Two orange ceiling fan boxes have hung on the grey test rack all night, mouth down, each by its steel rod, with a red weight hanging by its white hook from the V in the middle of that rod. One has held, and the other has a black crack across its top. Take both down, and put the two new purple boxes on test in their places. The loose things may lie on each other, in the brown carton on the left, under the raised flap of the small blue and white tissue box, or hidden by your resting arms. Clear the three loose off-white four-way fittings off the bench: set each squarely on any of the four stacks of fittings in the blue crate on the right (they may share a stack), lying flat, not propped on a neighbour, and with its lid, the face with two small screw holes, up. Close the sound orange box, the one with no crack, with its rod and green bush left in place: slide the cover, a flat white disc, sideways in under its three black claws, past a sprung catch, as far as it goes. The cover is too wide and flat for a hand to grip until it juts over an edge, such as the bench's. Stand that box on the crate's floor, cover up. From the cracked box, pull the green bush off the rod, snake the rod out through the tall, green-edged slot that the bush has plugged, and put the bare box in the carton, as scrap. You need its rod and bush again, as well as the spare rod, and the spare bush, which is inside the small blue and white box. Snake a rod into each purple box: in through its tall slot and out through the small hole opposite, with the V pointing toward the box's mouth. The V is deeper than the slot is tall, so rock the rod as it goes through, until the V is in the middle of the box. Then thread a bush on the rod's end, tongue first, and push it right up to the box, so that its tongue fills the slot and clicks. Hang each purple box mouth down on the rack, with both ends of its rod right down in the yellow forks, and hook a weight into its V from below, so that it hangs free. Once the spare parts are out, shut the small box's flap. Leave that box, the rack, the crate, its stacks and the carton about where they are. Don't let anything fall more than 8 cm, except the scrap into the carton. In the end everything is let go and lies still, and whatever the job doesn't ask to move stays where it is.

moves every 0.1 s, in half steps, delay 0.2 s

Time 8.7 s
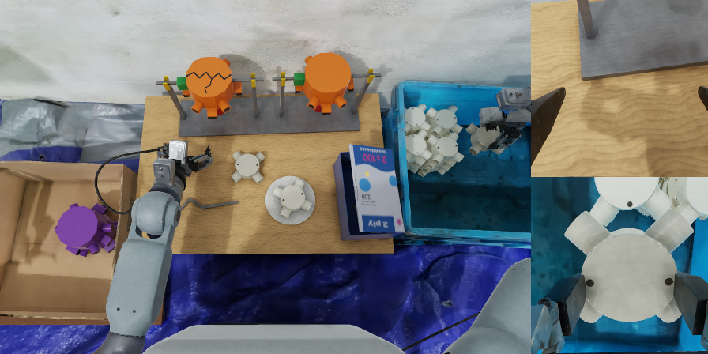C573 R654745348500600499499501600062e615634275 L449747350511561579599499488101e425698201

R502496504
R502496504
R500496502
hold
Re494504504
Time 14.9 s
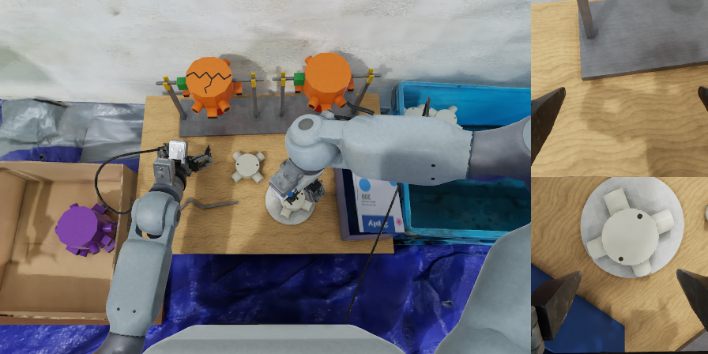C573 R521733311499600499430500572079e600619289 L449747350511561579599499488101e425698201

R498508496
R504502500
hold
hold
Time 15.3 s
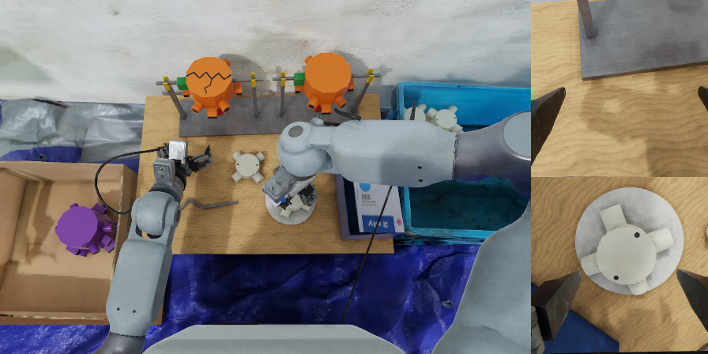C573 R518736310499600499429501570079e597621291 L449747350511561579599499488101e425698201

hold
R502508500500530498500
R502516500502558498500
R498518498500562500500
R498516496500556500500
R520504521506538494500e407352536
R537502531507526489500e443406517
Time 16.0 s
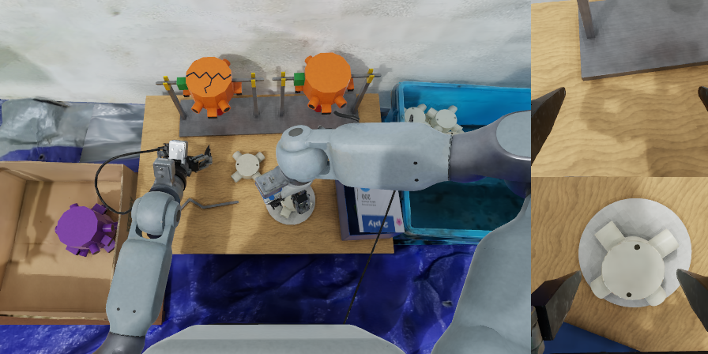C573 R515739306497600496454502589079e594620292 L449747350511561579599499488101e425698201

R530498526507508491500
R506498506
hold
hold
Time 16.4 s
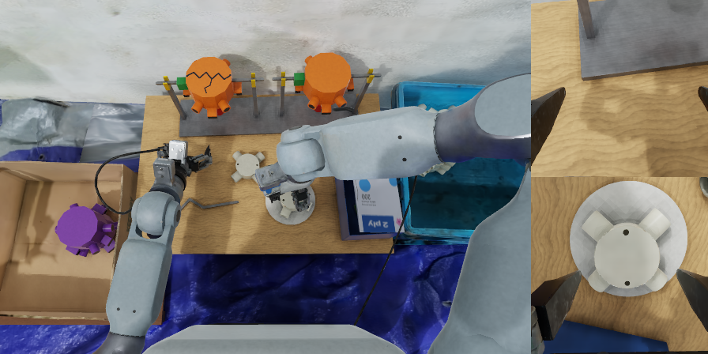C573 R519740309500600499468501595079e584604296 L449747350511561579599499488101e425698201

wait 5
R500512500
R500522500
R500540498e473506510
R498550500498498502500e465508513
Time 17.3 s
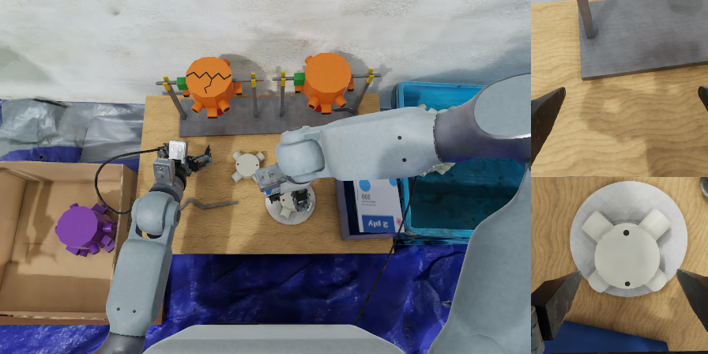C573 R519740309500600500468500595079e583604296 L449747350511561579599499488101e425698201

R504550502
R506544504
R500534498
R498526500e475502508
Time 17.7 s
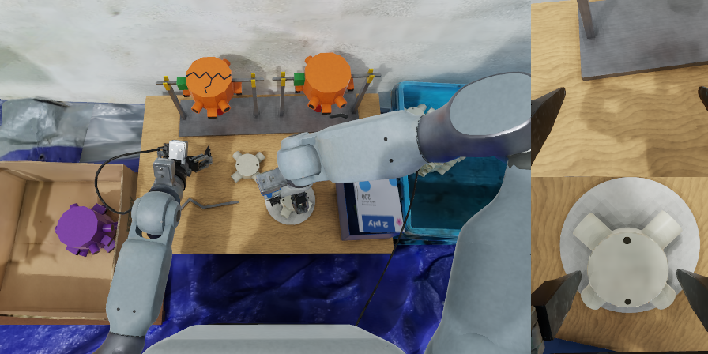C573 R519749309500600499467501594079e579607298 L449747350511561579599499488101e425698201

R498514502500500500460e476492506
R504504506502500500460
R503500508502502500460
R500500502500500500460
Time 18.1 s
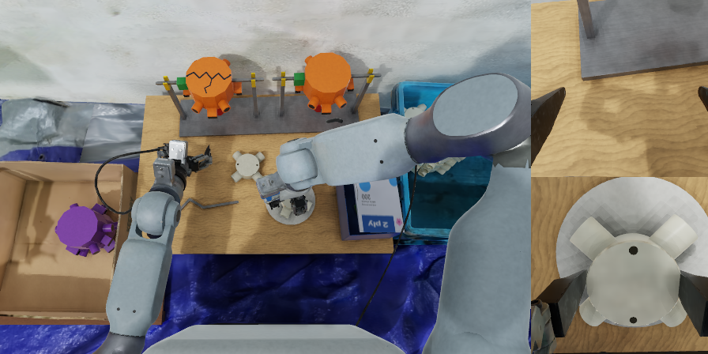C573 R518753309500600499467501594065e575608299 L449747350511561579599499488101e425698201

R500500502500500500460
R498500502500500500460
hold
hold
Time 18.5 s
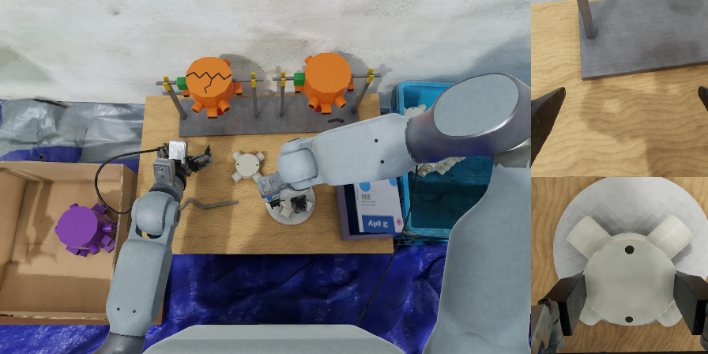C573 R519753309500600499467501594062e576608299 L449747350511561579599499488101e425698201

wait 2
R500490500
R500480500
R500450498
R500428498e503430488
R504410504e507412481
R516404505
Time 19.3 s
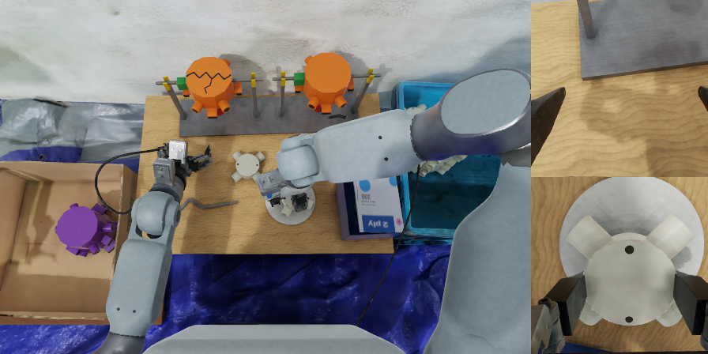C573 R519747309500600499468501595062e577603298 L449747350511561579599499488101e425698201

R537398507500502500490
R549394512
R562392519502504500490e539396439
R568392521502506500490e537398431
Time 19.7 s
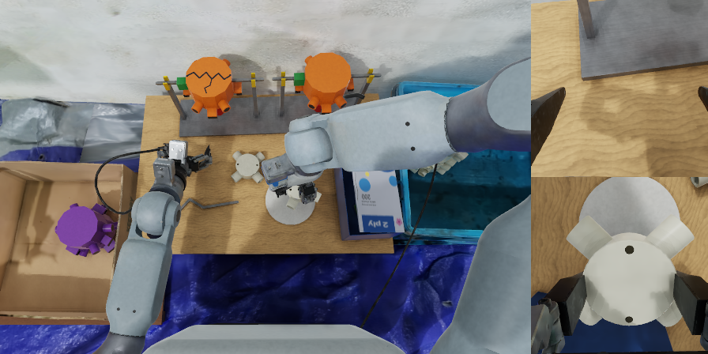C573 R523728311500600499468501595062e581586292 L449747350511561579599499488101e425698201

R576394522
R576396522502506500490
R574408522502506500490
R574416522502506500490
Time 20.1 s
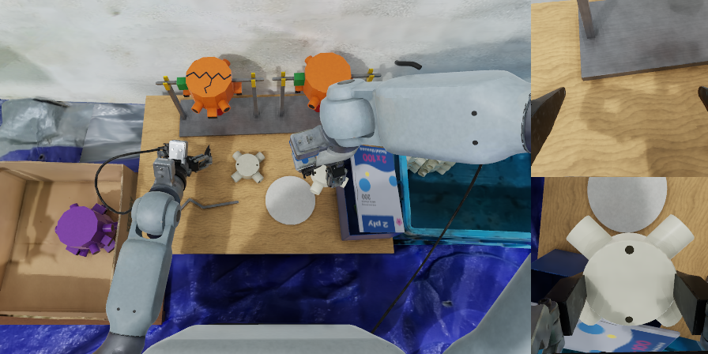C573 R537707315500600499471501596062e590568279 L449747350511561579599499488101e425698201

R582426524500506500490
R589430531502506502490
R607448538502510502490
R619462539500510500490
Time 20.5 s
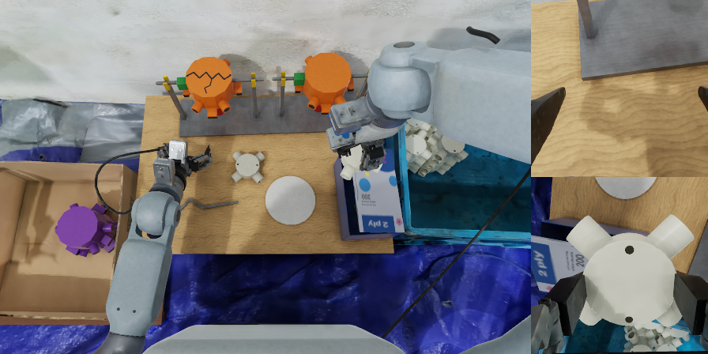C573 R550692318500600498474502596062e598560267 L449747350511561579599499488101e425698201

R627490538500510500490
R628510540502512500490
R621532532500512500490e552548492
R613544531500510500490e548556500
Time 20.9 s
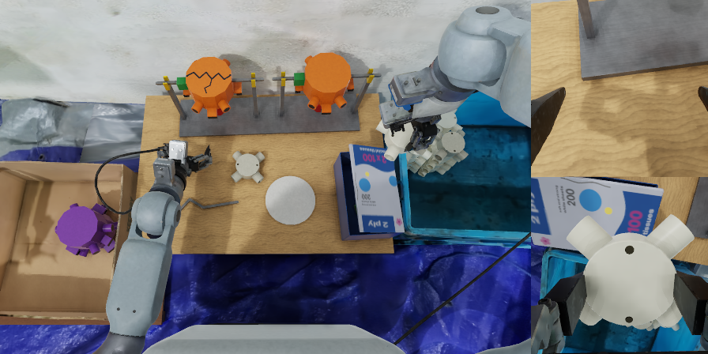C573 R576685326499600499479500598062e608561258 L449747350511561579599499488101e425698201

R603558528498508502490
R603564528498508500490
R604574526498510500490
R606580526500510500490e526568524
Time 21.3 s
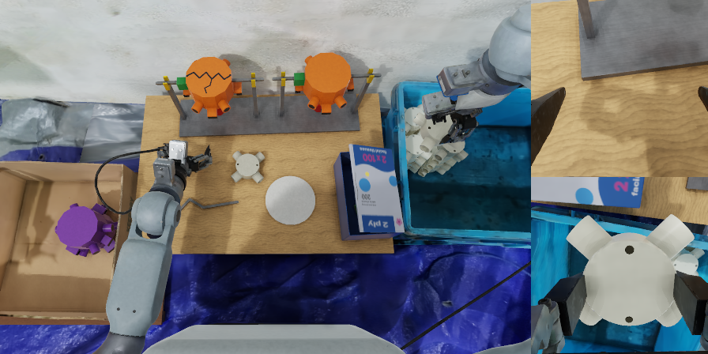C573 R598694333499600500485500599062e616571258 L449747350511561579599499488101e425698201

R606580526500508498490e524572524
R600580526498508500490
R599576528500508500490
R603576528500510500490
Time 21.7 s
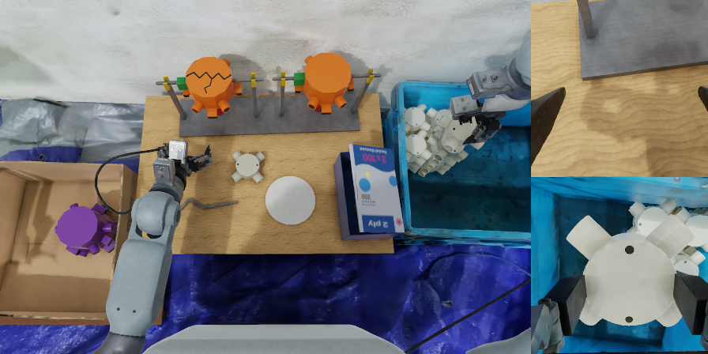C573 R618709338499600499490501599062e619583264 L449747350511561579599499488101e425698201

R600576526500508500490
R603576528500508498490
R596572526500508498490e487606537
R590566523500508498490e481616536
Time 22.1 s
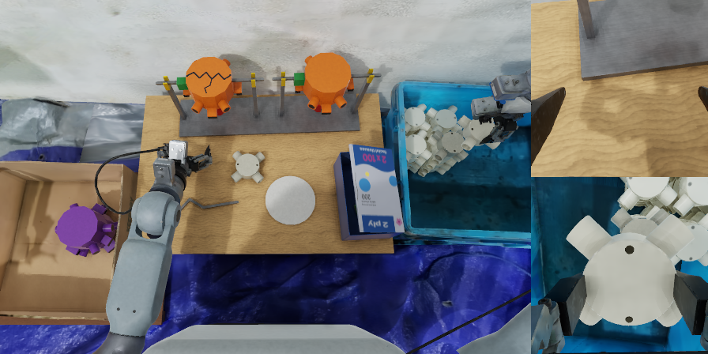C573 R637723344498600499494501600062e618598271 L449747350511561579599499488101e425698201

R566548517500506498490
R545530510
R521514506
R508506501
